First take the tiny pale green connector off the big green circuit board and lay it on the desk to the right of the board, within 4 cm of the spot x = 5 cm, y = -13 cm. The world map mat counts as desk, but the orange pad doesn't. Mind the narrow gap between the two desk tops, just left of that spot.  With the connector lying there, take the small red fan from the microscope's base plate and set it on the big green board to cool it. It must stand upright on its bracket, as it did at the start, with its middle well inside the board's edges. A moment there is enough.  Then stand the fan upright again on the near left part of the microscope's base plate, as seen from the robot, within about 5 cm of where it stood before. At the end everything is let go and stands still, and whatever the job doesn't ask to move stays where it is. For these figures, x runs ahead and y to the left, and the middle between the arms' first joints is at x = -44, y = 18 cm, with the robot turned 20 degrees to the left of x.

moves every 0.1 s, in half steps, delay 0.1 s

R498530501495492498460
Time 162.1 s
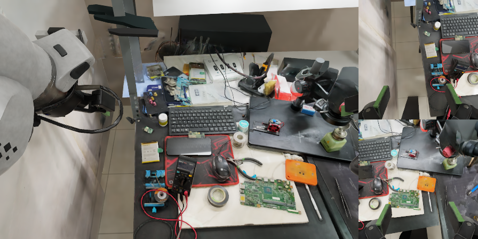C550 R600599337500587549600503496091e581555188 L451600338503588548600497499091e428556190

R494560500490484495460
R495554504492488497460
R496546506495490498460
R496554501492486497460
R494578500488482496465
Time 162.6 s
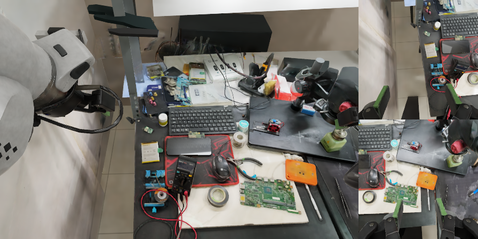C550 R599610337497590543600500506052e584552190 L451600338503588548600497499091e428556190

R497546508494488496475
R498542505494490496485
R496552501492486497495
R492578501488482496500
R497550508493488498500
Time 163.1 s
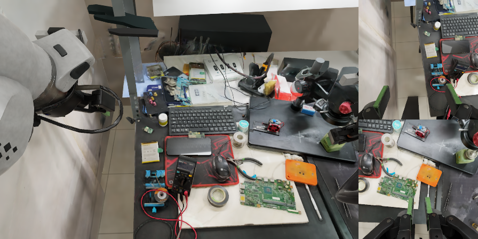C550 R597626337496594534598498519022e587546197 L451600338503588548600497499091e428556190

R498544505492488497500
R496554501491484495500
R493576503490482495500
R496552506495490498500
R497546503492490497500
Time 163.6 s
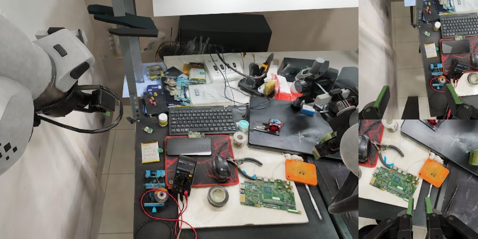C550 R596641337495596526595497532022e590538209 L451600338503588548600497499091e428556190

R494554502491484495500
R493576503488482496500
R498552507495490498500
R498544505492488497500
R494552502491484495500
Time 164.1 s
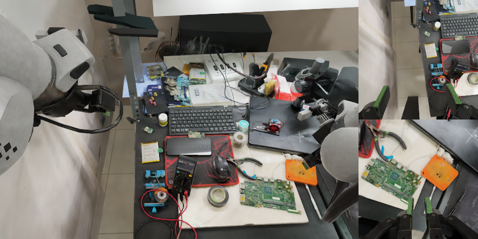C550 R595655337495598518590496544022e592532225 L451600338503588548600497499091e428556190

R493578503487482494500
R499552509494490496500
R498546507493490498500
R496548501493486498500
R494564502490484495500
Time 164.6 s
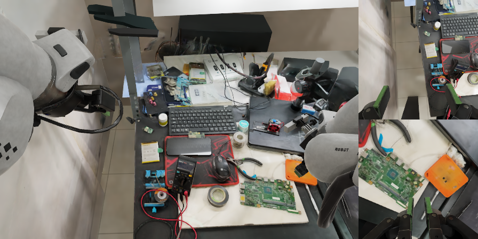C550 R594669337497600509583497555022e591529242 L451600338503588548600497499091e428556190

R495550509494490496500
R496534506495492498500
R499528503496492500500
R499528503496494500500
R498522505497496499500
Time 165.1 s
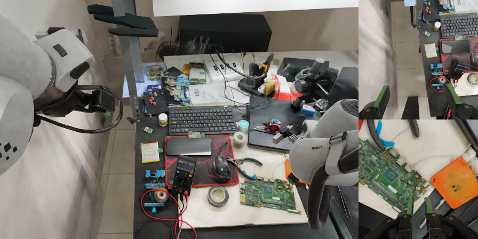C550 R593680337499600503578499563022e589529259 L451600338503588548600497499091e428556190

R497516503497496499500
R499516503
R499516503497496499500
R499516503
R499514503497496499500
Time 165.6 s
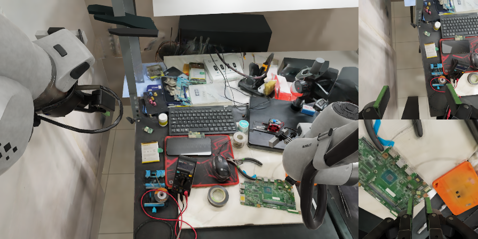C550 R592684337500600500575500566022e587530266 L451600338503588548600497499091e428556190

R499508503
R499504503
hold
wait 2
R500506500
R500512500
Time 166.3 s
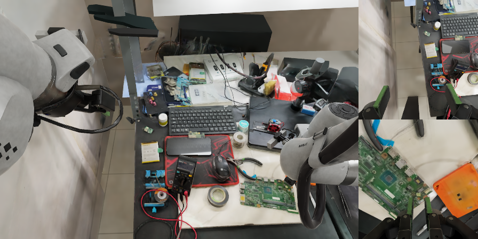C550 R592686338500600499574500567022e586530268 L451600338503588548600497499091e428556190

R500512500
R498512501
R498512501
R500510500
R500512500
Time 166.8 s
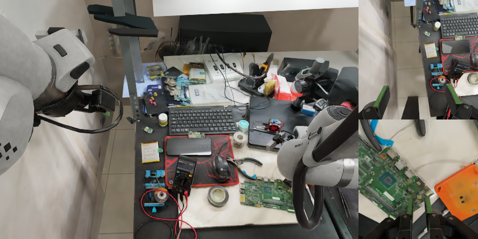C550 R592688337500600499574500567022e584531271 L451600338503588548600497499091e428556190

R500512500
R500512500
R500512500
R501510502
R500510500
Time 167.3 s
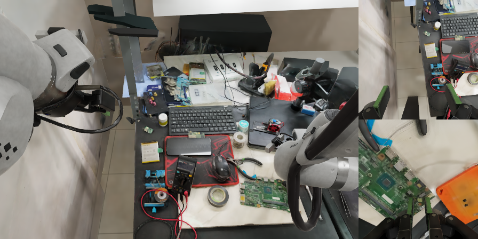C550 R592691337500600499574500567022e583532274 L451600338503588548600497499091e428556190

R501510502
R501508502
R501506502
R503506501
hold
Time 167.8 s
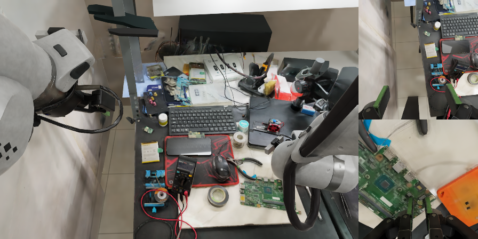C550 R592693337500600499574500567022e582533277 L451600338503588548600497499091e428556190

R501504502
R500504500
R500506500
R503504501
R503504501
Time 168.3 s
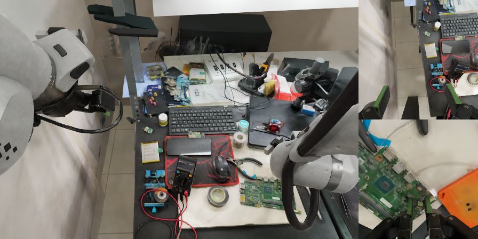C550 R592693337500600499574500567022e582533278 L451600338503588548600497499091e428556190

R501504502
R500506500
R500506500
R500500500
hold
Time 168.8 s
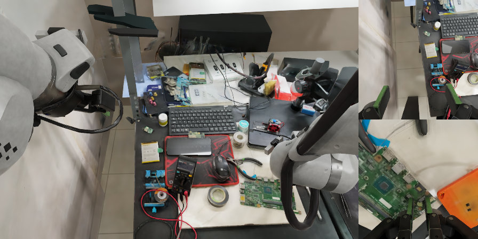C550 R592694337500600500574500567022e582533278 L451600338503588548600497499091e428556190

R500498500
hold
R500498500500500500478
R500498500500500500478
R499498498500500500480
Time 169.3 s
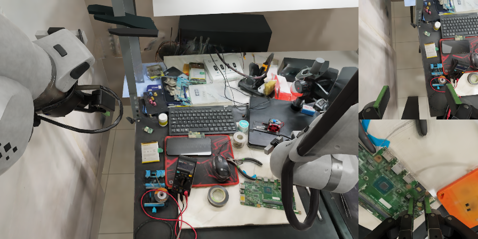C550 R592693337500600500574500567014e582533278 L451600338503588548600497499091e428556190

R499500498500500500491
R499500498500500500493
R500500500500500500493
R500500500500500500493
R506480500500494500493
R511460500500490500493
R533454496501480502493
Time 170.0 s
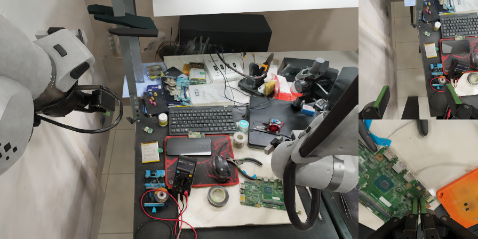C550 R593691338501600500572500569007e583533276 L451600338503588548600497499091e428556190

R548466492500470500493
R564488492500466500493
R562494495500466500493
R561498495500466500493
R562500495498466501493
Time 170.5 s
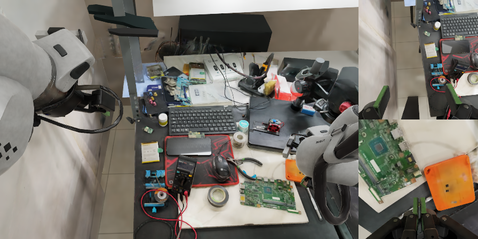C550 R606685336500600500551500586007e589530267 L451600338503588548600497499091e428556190

R562504495498464501493
R566506498500466500493
R557514497500470500493
R546518497500474500493
R536518499500478500493
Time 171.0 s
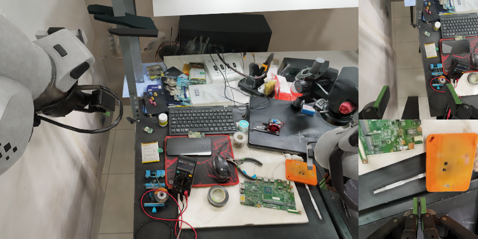C550 R620686334500600500523500597007e591531270 L451600338503588548600497499091e428556190

R522520502502484499493
R510520503502490499493
R505522502500492500493
R507520502500494500493
R508514503500496500493
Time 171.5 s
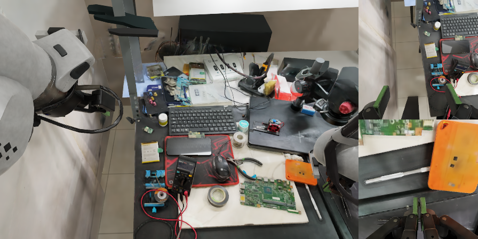C550 R624691334500600500511500599007e590533277 L451600338503588548600497499091e428556190

R503514503
R501514502
R503514501
R503512501
R501506504
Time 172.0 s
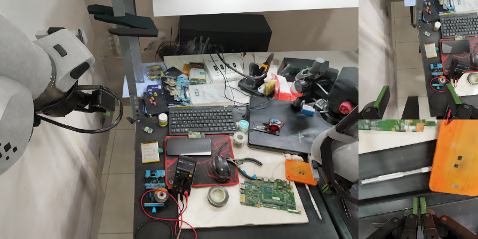C550 R625694334500600500509500600007e590535281 L451600338503588548600497499091e428556190

R501504502
hold
hold
hold
hold
R503502501500500500520
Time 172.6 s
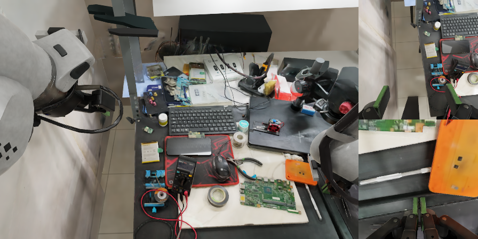C550 R625694334500600500509500600007e590535281 L451600338503588548600497499091e428556190

R501500502500500500520
R499476503500500500520
R494452502500500500510
R472428515499504496500
R453426527498506494500
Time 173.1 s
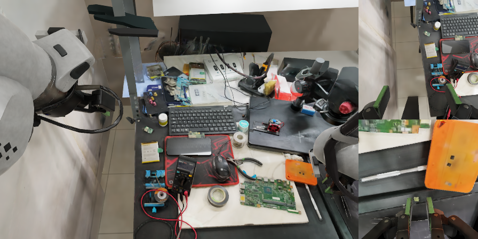C550 R624688336500600500510500600027e590533277 L451600338503588548600497499091e428556190

R442448538496506491500
R448468538497506493500
R450478537497506493500
R446476538498506494500
R446476538498506494500
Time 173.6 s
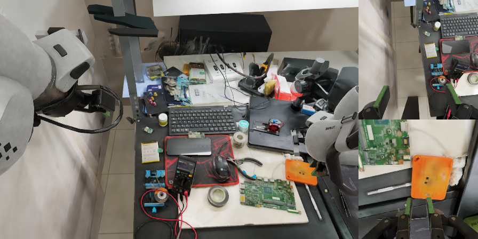C550 R610678346506600499515500599027e589530266 L451600338503588548600497499091e428556190

R448476538497508493500
R469486521498504494500
R469486525498504494500
R465484531500506494500
R445476545497506493500
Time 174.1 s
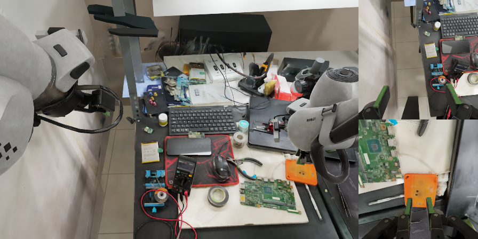C550 R600673354510599498520500598027e586530268 L451600338503588548600497499091e428556190

R451480551497506493500
R469484557498506494500
R470486559498506494500
R477492563497506493500
R491494570497506493500
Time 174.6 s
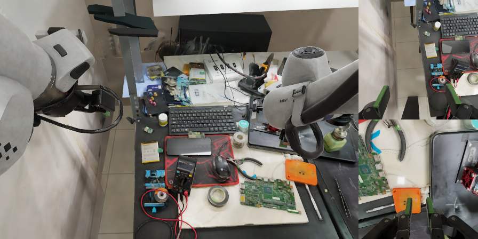C550 R588668368516599496524500597027e581533276 L451600338503588548600497499091e428556190

R501498573497508493500
R505498573498508494500
R505500567498506494500
R511500556498504494500
R507500540
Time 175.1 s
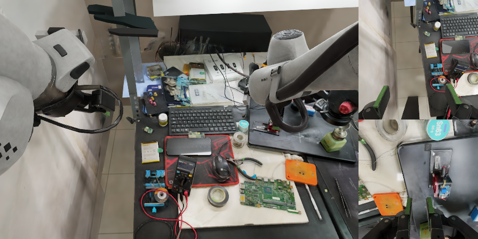C550 R588669385521598493529500596027e575539289 L451600338503588548600497499091e428556190

R504498533499504496500
R505498528
R506498526
R504500520499502498500
R504498516
